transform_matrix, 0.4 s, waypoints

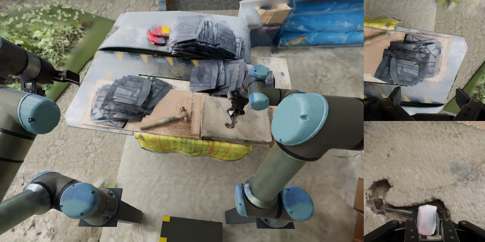R 495 -262 36, -3 14 -99, 99 13 -1, 30. L 368 450 411, 47 0 -88, 0 100 0, 88. Camera -90 36 935, 50 -1 -86, 1 -100 2
right matrix: -0.129 0.991 -0.028 0.495 0.981 0.131 0.141 -0.262 0.143 -0.010 -0.990 0.036; gripper: 0.030
left matrix: -0.884 -0.001 0.467 0.368 0.001 1.000 0.004 0.450 -0.467 0.004 -0.884 0.411; gripper: 0.088

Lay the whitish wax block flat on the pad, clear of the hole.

right matrix: -0.129 0.991 -0.027 0.496 0.981 0.132 0.141 -0.261 0.143 -0.008 -0.990 0.072; gripper: 0.000
